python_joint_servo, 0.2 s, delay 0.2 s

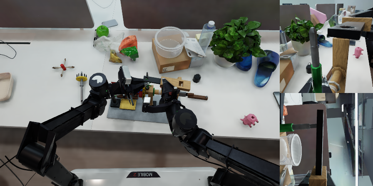R joints 51 69 40 32 38 -88, 323 -83 307, 98 22 3, -1 -9 100, 16. L joints -25 99 57 43 51 1, 365 -16 249, 25 -97 -1, -97 -25 0, 11. Camera -20 -14 863, 48 3 -88, -2 -100 -4
right.servo_j([0.894, 1.198, 0.697, 0.562, 0.662, -1.542])
right.gripper.move(0.016)
left.servo_j([-0.435, 1.725, 0.987, 0.746, 0.892, 0.015])
left.gripper.move(0.011)

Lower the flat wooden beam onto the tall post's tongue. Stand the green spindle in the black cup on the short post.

right.servo_j([0.894, 1.198, 0.698, 0.563, 0.662, -1.541])
right.gripper.move(0.000)
left.servo_j([-0.435, 1.730, 0.988, 0.737, 0.901, 0.028])
left.gripper.move(0.000)
